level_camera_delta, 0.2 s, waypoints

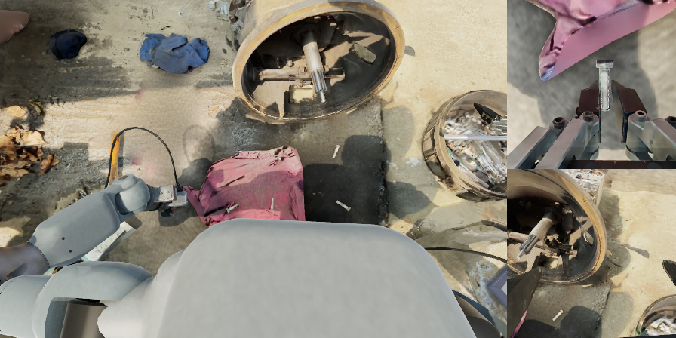R 502 651 306, -28 57 77, 94 -1 34, 101. L -249 1147 140, 23 97 3, 14 0 -99, 12. Camera 1187, 0 97 22, 100 0 0

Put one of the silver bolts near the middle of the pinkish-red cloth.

L499488498500500500488
